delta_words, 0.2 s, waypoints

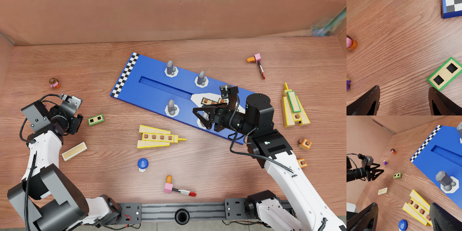R 85 654 268, -80 37 47, 58 68 46, 57. L -382 799 313, -2 76 65, 89 31 -34, 55. Camera 909, 0 93 36, 100 0 0

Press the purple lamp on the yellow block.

R right 0 tipaway 0 open 1 L left 29 down 3 away 4 tipaway 5 ccw 6 tipright 6 close 1
